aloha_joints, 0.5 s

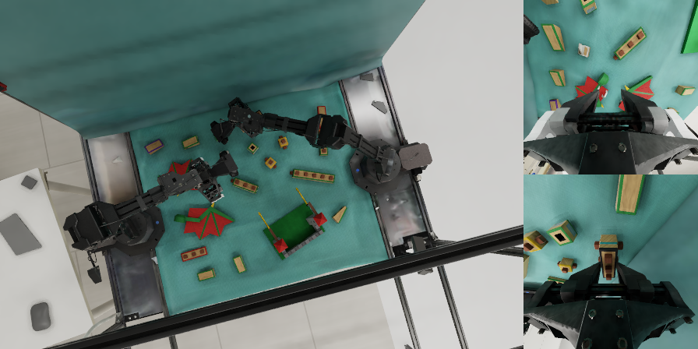R joints -29 45 -32 -12 87 -47, 284 -41 69, 10 -24 -96, 94 34 1, 31. L joints 14 -7 29 0 59 -1, 84 147 143, 4 -13 -99, -96 -27 0, 46. Camera -94 22 1495, 12 -4 -99, -24 -97 1
[0.252, -0.117, 0.508, 0.000, 1.033, -0.013, 0.70, -0.510, 0.779, -0.562, -0.210, 1.523, -0.826, 0.47]

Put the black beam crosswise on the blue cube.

[0.252, -0.117, 0.508, 0.000, 1.033, -0.013, 0.71, -0.511, 0.790, -0.554, -0.212, 1.519, -0.827, 0.00]
